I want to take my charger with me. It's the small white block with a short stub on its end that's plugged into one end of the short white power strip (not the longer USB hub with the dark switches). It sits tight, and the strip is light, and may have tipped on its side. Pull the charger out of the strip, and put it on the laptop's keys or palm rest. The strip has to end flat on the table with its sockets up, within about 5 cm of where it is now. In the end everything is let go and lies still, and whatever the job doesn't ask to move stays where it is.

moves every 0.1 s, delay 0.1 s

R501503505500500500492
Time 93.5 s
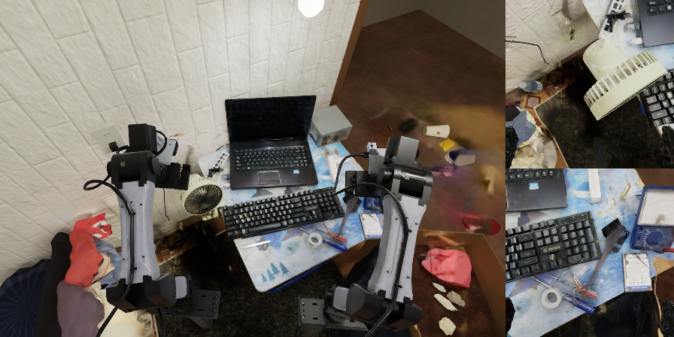C556 R581673352504587549600499494094 L446674359503588547600501491094

R502506510501500500492
R505513523502499500486
R507521534503499500490
R509531548504498501486
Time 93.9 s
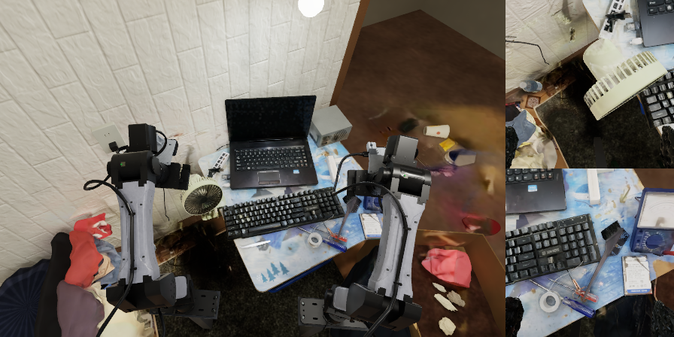C556 R582675355504587549600499494080 L446674359503588547600501491094

R510537557507497501491
R509544565510496500486
R508549569512495500491
R506551568514494500489
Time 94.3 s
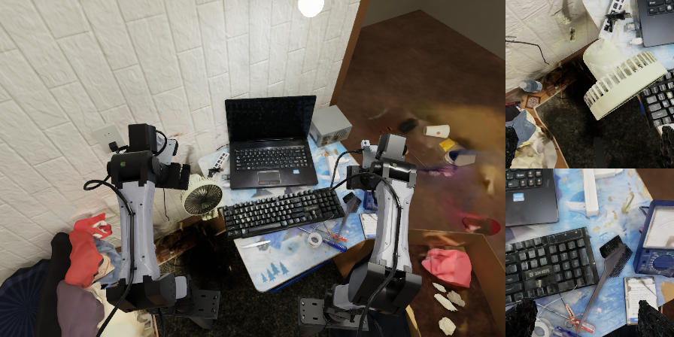C556 R585693371502587549600500496061 L446674359503588547600501491094

R505552567515494500494
R504549561516494499500
R502546557516494499500
R501542552516494499500
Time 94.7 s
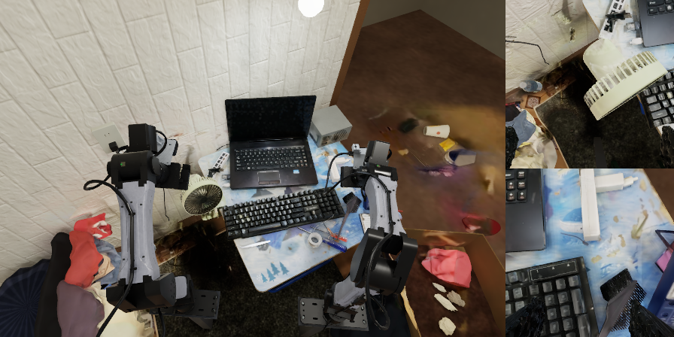C556 R587714386499584555600502499055 L446674359503588547600501491094

R500539549515493499500
R500533544514494499500
R499529539513494499500
R498522533511494499500
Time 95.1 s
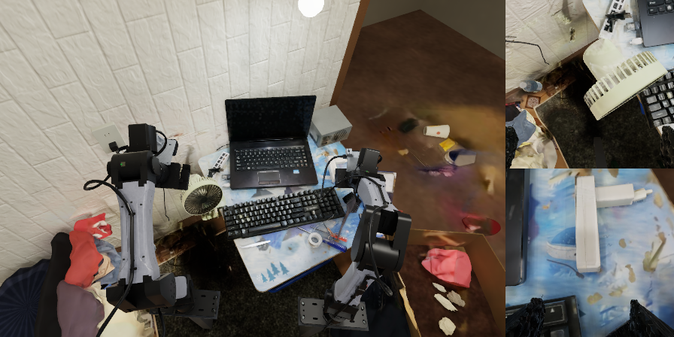C556 R588727396498579561600502501055 L446674359503588547600501491094

R497517528509495499500
R497512521507495499500
R496508516506496500500
R495504511505496500500
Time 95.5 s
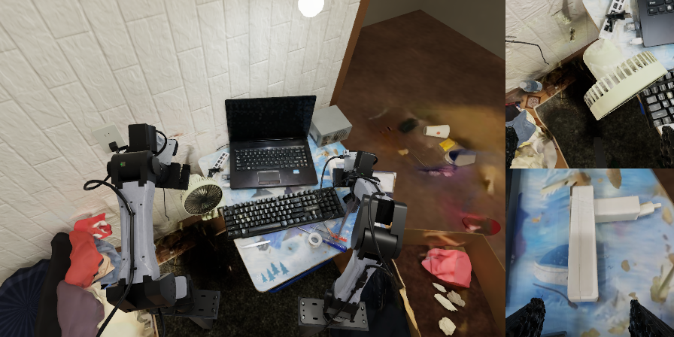C556 R589733402497576565600501504055 L446674359503588547600501491094

R495503508504497500500
R495503505502497500500
R495505503501497501500
R494506502
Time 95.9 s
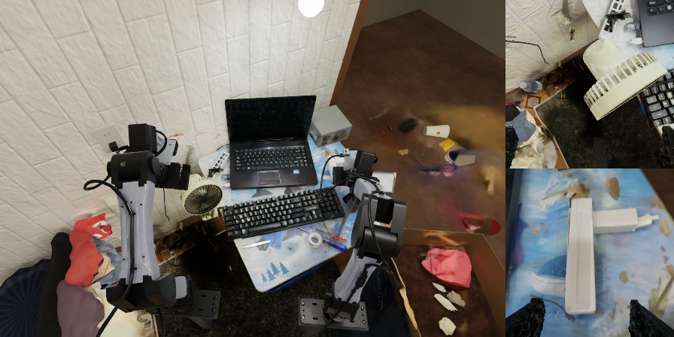C556 R589733404497574568600500504055 L446674359503588547600501491094

R494506502
R495506502
R495506502
R495506502
R495506502
R495506502
R496506501
R496503501
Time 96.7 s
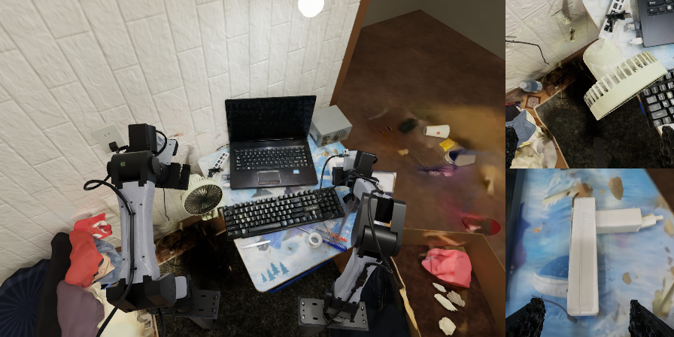C556 R588734404495574568600501506055 L446674359503588547600501491094

R498502500
hold
hold
hold
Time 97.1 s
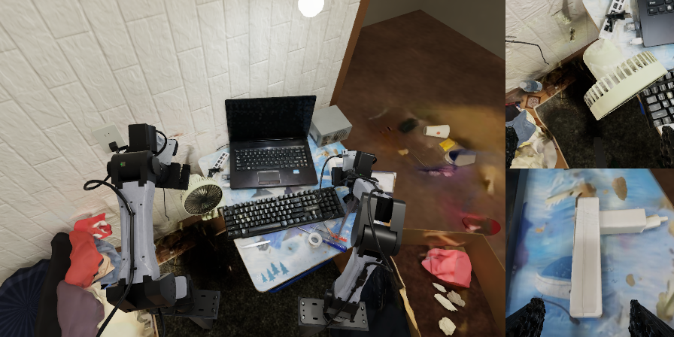C556 R588734404495573568600501507055 L446674359503588547600501491094

hold
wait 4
R500503502
R500506503
R499513507500500500495 L502500503501501500493
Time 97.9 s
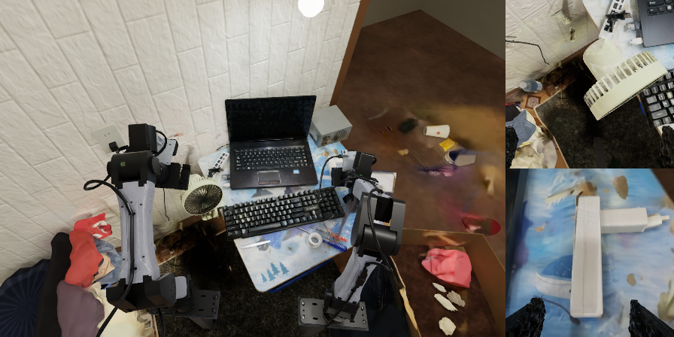C556 R588735404494573568600501507055 L446674359503588547600501491094

R499518511500500500495 L505501505501502500493
R499520513 L511501512503504500490
R500519514 L516501518504506500493
R502511515503501499500 L524502526506508499490
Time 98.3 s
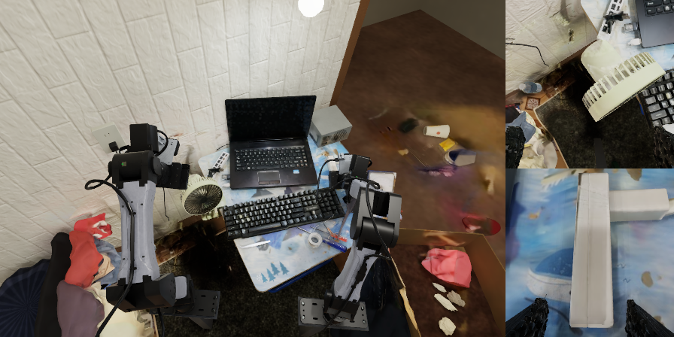C556 R587743405493575565600502508051 L447674360504588547599501489083

R503505515504501499500 L529502532507510498493
R504504511502502499500 L540503537509512497490
R504505508 L549502540511514497493
R504504504499502499460 L560501539513515495489
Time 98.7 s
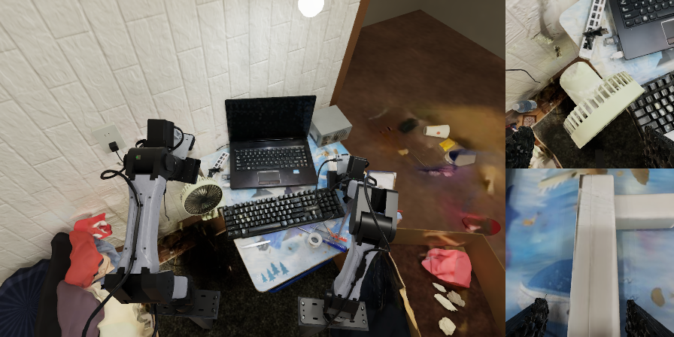C556 R586746409493573568600502509051 L457676368511586550597502477071

R504504503499502499460 L565499539514516494493
R505504500498502499468 L570498536514516492492
R506504500497502499474 L573497535515515491495
R506504500497502499474 L576497534514515489494
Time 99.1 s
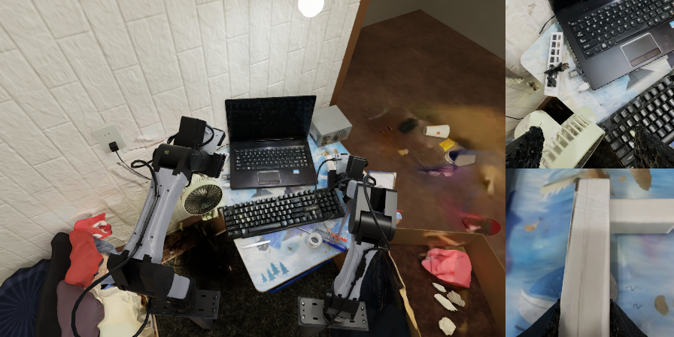C556 R586746410492572569600502509027 L477678378524580555591502459060

R506504500497503499474 L578497534514515487500
R506500500498502498490 L579497536514514484494
R506496500498502497490 L580498536514514482500
R506487500499500493490 L580498538514513479495
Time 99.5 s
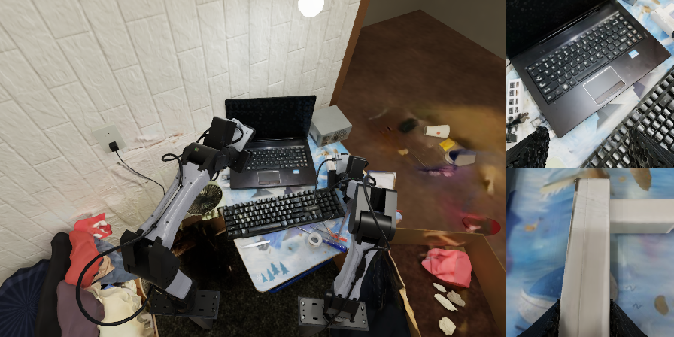C556 R586746410492572569600502509027 L500681386539572557583499445052

R505477501500499488490 L580498539514513477500
R504467501503495479490 L578499539514513476495
R504457501506492472490 L576499538515514475500
R503452500511489462490 L572499532514514476500
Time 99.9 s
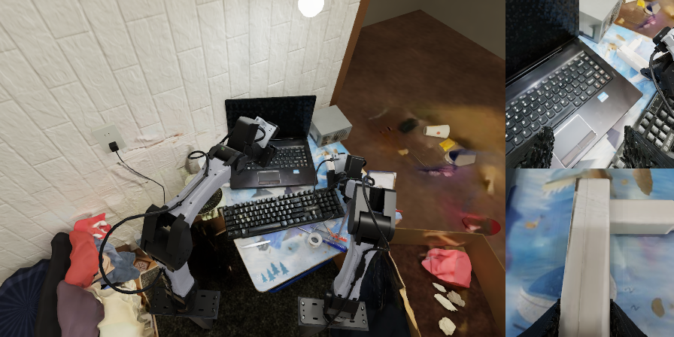C556 R585745409497573568598489515027 L525688399559557558574490434046

R505447501516486455490 L567499527514513477500
R508442504520486449490 L561499521513512479500
R511441506521486446490 L556499518512511481500
R512439507523487444490 L550501516510510484500
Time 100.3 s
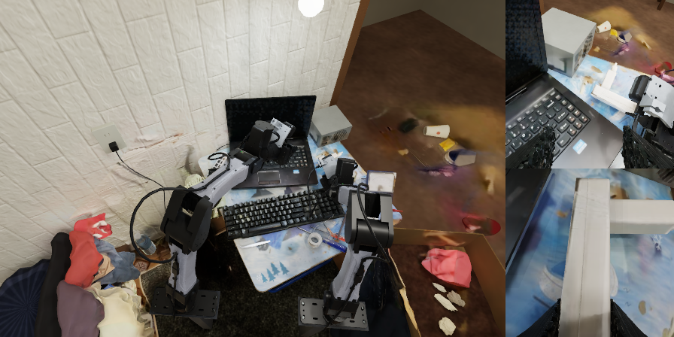C556 R581740406510565575581451532027 L542696407572543555566485426046

R512438508524487444490 L546501516509508486500
R512437510525487444490 L541496516509506488500
R512436512526487444490 L538492516509505489500
R510435512527489449490 L533490514508504491500
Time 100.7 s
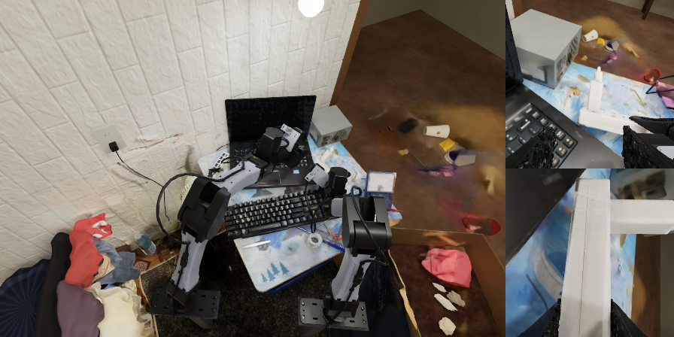C556 R581736404519548586539416538027 L552705411577537552561483423046

R508437512527491454490 L529493513507503492500
R506446509523495464490 L524494510506503494500
R505451507520498472490 L521495509505502494500
R505455506517500482490 L518493507505502495500
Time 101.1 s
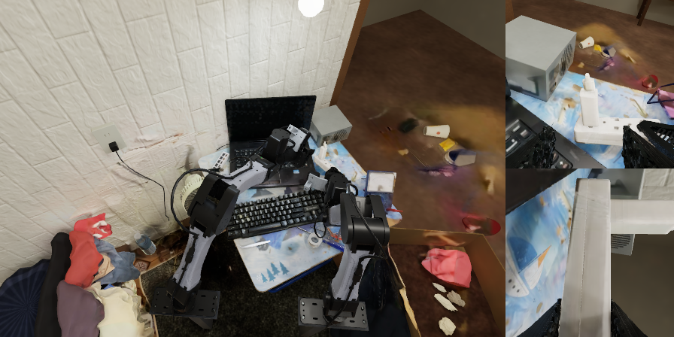C556 R582730405521530593503405530027 L557708414578535552560483422046

R506459506515502490490 L515490506505502495500
R506466505513503495490 L513488505504501495500
R507470504512504497490 L511486504505501495500
R507472504511504499490 L510485504505501495500
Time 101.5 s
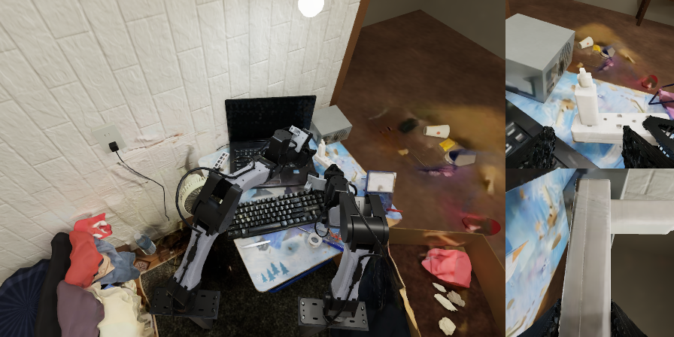C556 R581726406521522595492403524027 L559710415579534552559483421046

R507474503510504499490 L509486504504501496500
R506475503510504500490 L509487503504501496500
R506475503510504500490 L509488503504501496500
R507475503510504500490 L509489503504501496500
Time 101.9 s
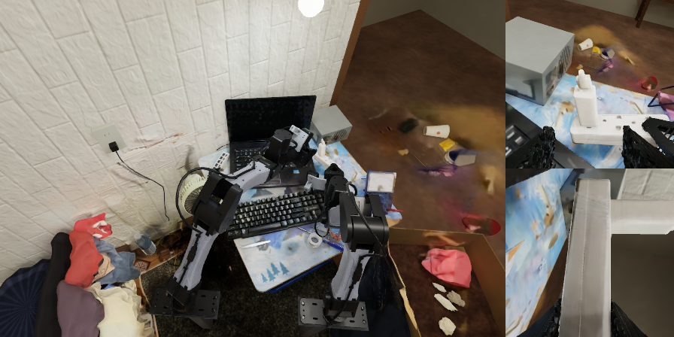C556 R581726406521521596491403523027 L559709415579533552559483421046

R507475503510504500490 L509489503504501496500
R506476503510504500490 L509489503504501496500
R506476503509504500490 L509489503504501496500
R506476503509504500490 L509489503504501496500
R507476503509504500490 L507490503503501497500
R506476503509504500490 L505492502502501497500
R506476503509504500490 L502494501
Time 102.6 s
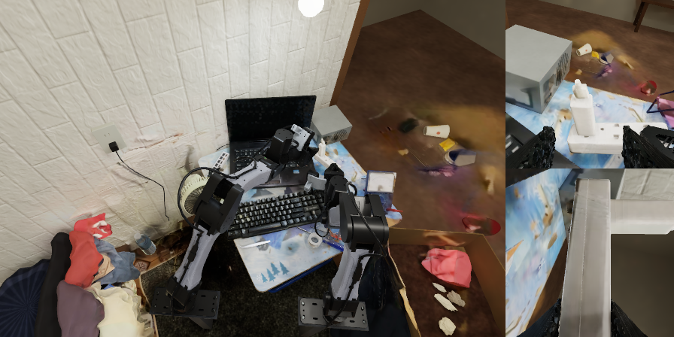C556 R581726406521521596491403523027 L561707416580530552558484420046

R507476503509504500490 L501497500
R507476503509504500490
R506476503509504500490
R506476503509504500490
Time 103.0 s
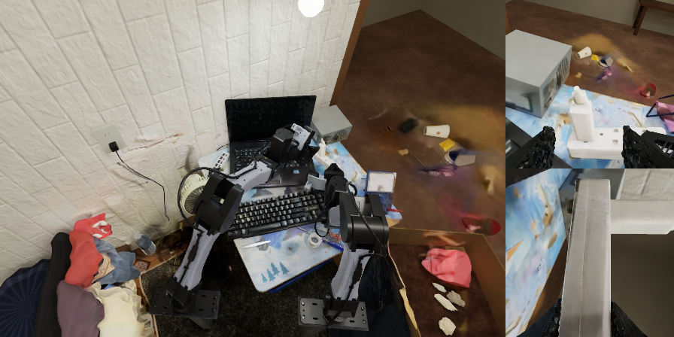C556 R581726406521521596491403523027 L561706416580529552558483420046

R507476503509504500490
R507476503509504500490
R506476503509504500490
R506476503509504500490
R506476503509504500490
R507476503509504500490
R507476503509504500490
R506477503509504500490
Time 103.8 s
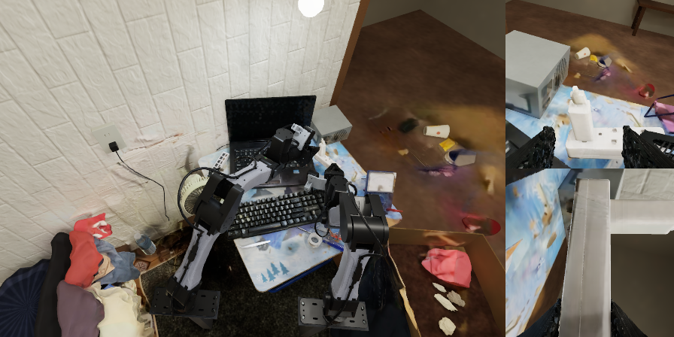C556 R581725406521520596491403523027 L562706416581529552558483420046

R506478503509504500490
R505478503508503500490
R505479503508503500490
R505480503507503501490
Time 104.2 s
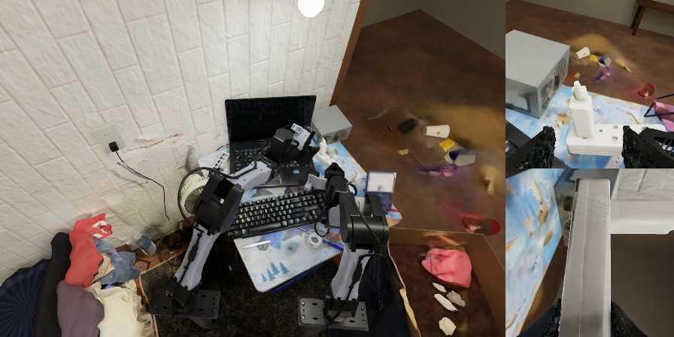C556 R582725406522519596491403522027 L562706416581529552557483420046

R505480503507503501490
R504480502507503500490 L502503503
R504480503507503500490 L504506505499501500500
R505480503507503500490 L510514509497503500500
R505480502507503501490 L513521511495505500500
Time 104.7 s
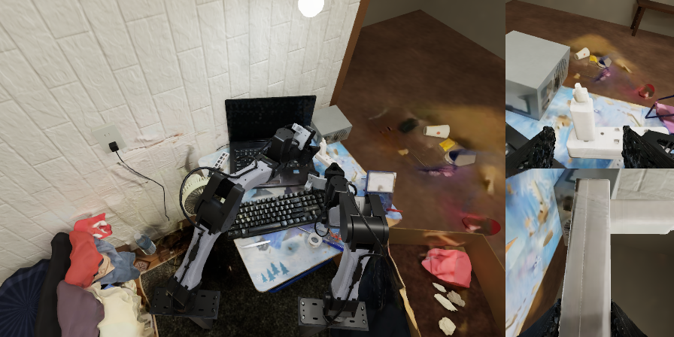C556 R582725406522519596491403522027 L563707417581528551557483420046

R505480503507503501490 L515528511493506500500
R505480503507503501490 L515533509491506501500
R505480502507503500490 L515531506491505502500
R505480503507503501490 L514527505492503502500
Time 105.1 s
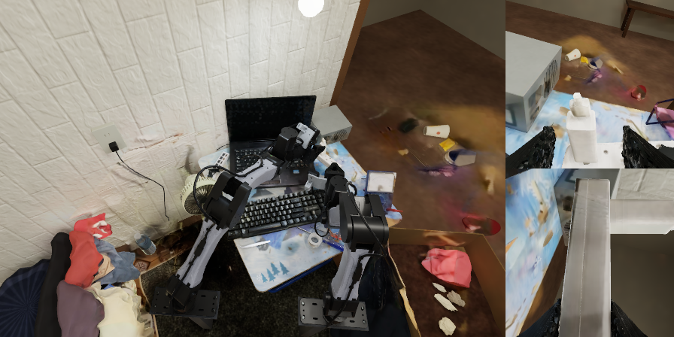C556 R582725406522519596491403522027 L570714422585527545551479417046

R505480502507503501490 L512521504493502503500
R505480502507503501490 L512518503495501503500
R505480502507503500490 L508516502495500503500
R505480503507503501490 L506516499495500503500
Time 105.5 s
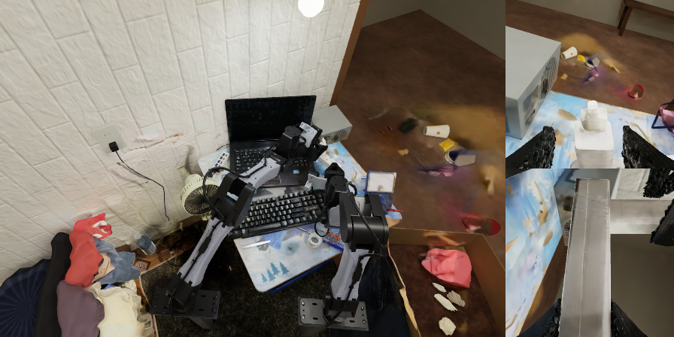C556 R582725406522519596491403522027 L573716425586526545550478417046

R505480502507503501490 L504515496495500504460
R505480503507503501490 L502513496495500504460
R505480503507503500490 L500512497496500504475
R504480503507503500490 L498512500497499504478
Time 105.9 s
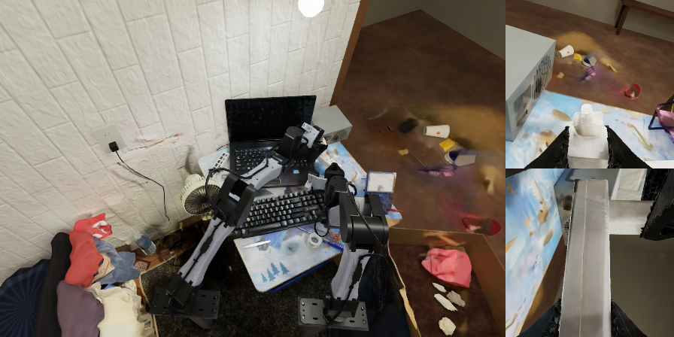C556 R582725406522519596491403522027 L575717425586527543549476416022

R504480503507503501490 L498512500497499504478
R504480503507502501490 L498512499497499504478
R504480503507502500490 L498512499497499504490
R504480503507502501490 L497512500497499504490
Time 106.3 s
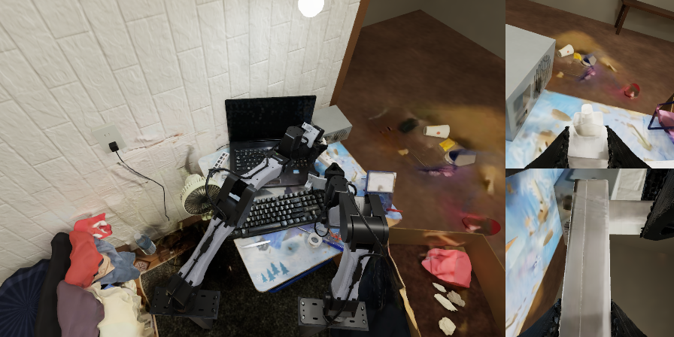C556 R582725406522519596491403522027 L575717425586527543549475416022

R504480503507502501490 L497512500498499504490
R504480503507502501490 L497512499498499504490
R504480503507502500490 L498512499498499504490
R504480503507502500490 L497512500497499504490
R504481503507502501490 L497512499497499504490
R504481503507502501490 L498512499498499504490
R504481503507502500490 L497512500498499504490
R504481503507502500490 L497512500498499504490
R504481503507502500490 L497512500498499504490
R504481503507502501490 L497512500498499504490
R504481503507502501490 L497512499498499504490
R504481503507502500490 L497512499498499504490
R504481503507502500490 L498512499498499504490
R504481503507502500490 L497512500498499504490
R504481503507502501490 L497512500498499504490
R504481503507502501490 L497512500498499504490
R504481503507502500490 L498512499498499504490
R504481503507502500490 L497512500498499504490
R504481503507502500490 L497512499498499504490
R504481503507502500490 L498511499498499504490
R504481503507502500490 L498512499498499504490
R503482503507502500490 L498511499498499504490
R502483503506502501490 L497512499497500504490
R502484502506502501490 L497513499497500504490
R503485502505502501490 L497515499497499504490
R503486502505501501490 L497516499497499504490
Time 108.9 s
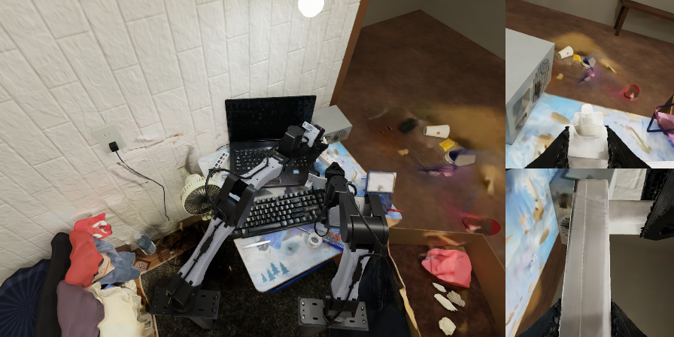C556 R582724406523518596491403520027 L575716425586527543549476416022

R503486502505501501490 L496516499497499504490
R502486502505501501490 L496516499497499504490
R500494501502500500526 L499501500500500501490
R499502500500500500526 L501485501504500497490
R499502500500500500523 L501485501504500497490
R499511499496500501500 L501484502504500497490
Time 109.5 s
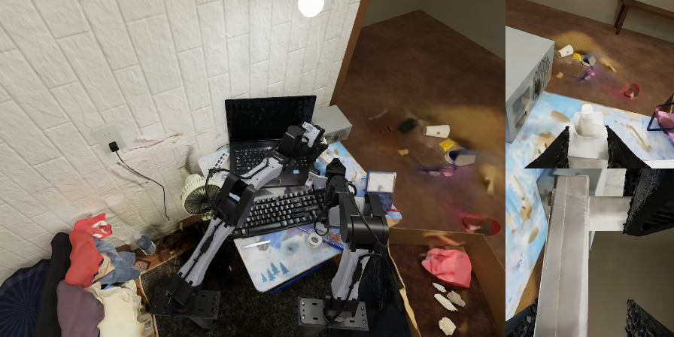C556 R582721407523514596491402516052 L575716425586527543549476416022

R500511496496500501500 L501485502504500497490
R500512493495500501500 L501485501504500497490
R498511485495500501500 L501486501503500497490
R497511477494500501500 L501487501503500497490
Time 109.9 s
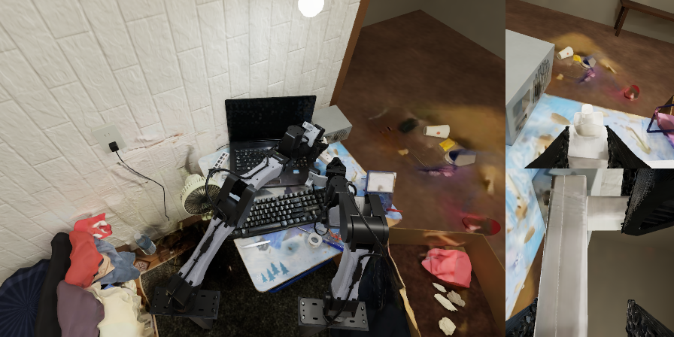C556 R582720407523512596490402515052 L575715425586526543549476416022

R498511471493500506491 L502489501504500498490
R498511470492500512491 L503492501505500498490
R500513475490501524486 L507500502509499500490
R500513480489501534491 L508509504512498502490
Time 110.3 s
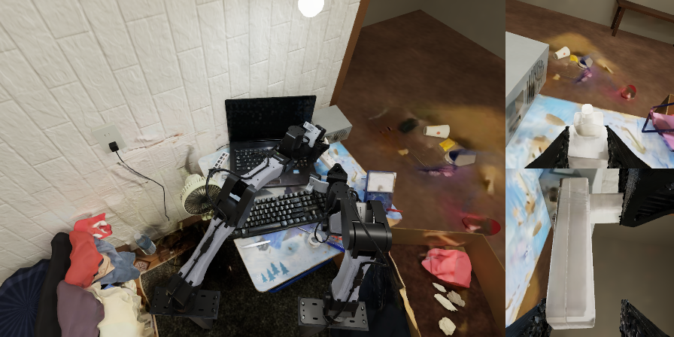C556 R582720399524516596498401517041 L577715423588525541546476415022

R502512483488503546485 L510521505515497504490
R500511484488504555489 L509535507516496506490
R496509491488505562482 L506544508515495508490
R494514497486505567488 L505541506513495507490
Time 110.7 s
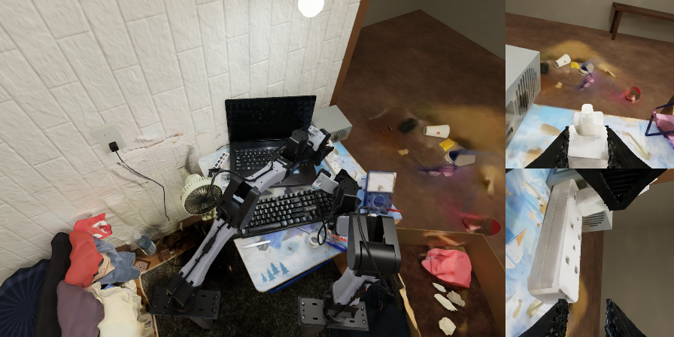C556 R586716396522526594535408517023 L580721423587524542547485413022

R494539503477503572486 L505514504512497502490
R492555504472502576492 L505492504512498498490
R490559507470502578491 L503493503509498497490
R487563508469501578500 L502498504507498497490
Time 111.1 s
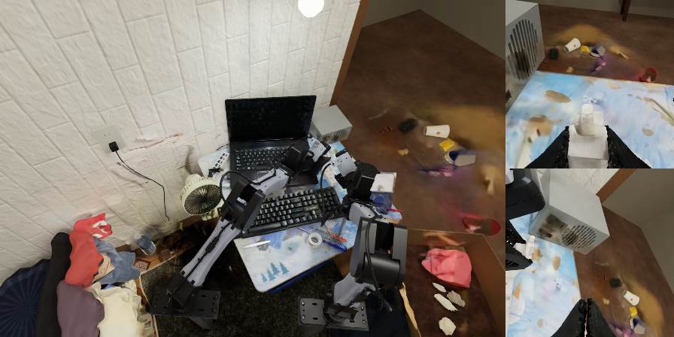C556 R590709403508533594582443513002 L581733423584529545549493413022

R482566504469501574500 L501502503505498498490
R478563501471501569500 L500506502504498498490
R474560496473500559500 L500507501503498499490
R474556494476499550500 L500508501
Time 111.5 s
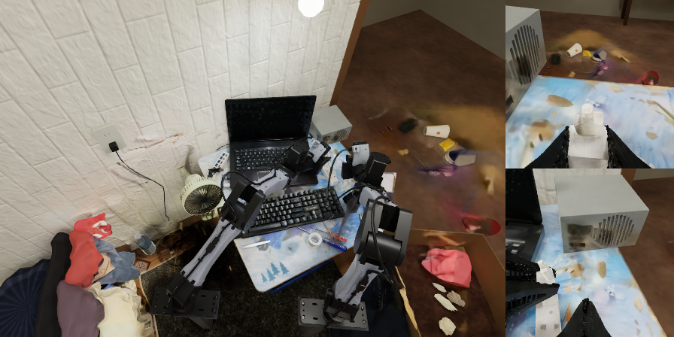C556 R591718411485544589599508513000 L581733423585526546549495413022

R477549491479498538500 L499508501
R480543489481498530500 L499508500
R484535488484497521500 L499509500
R487530488486497515500 L499509500
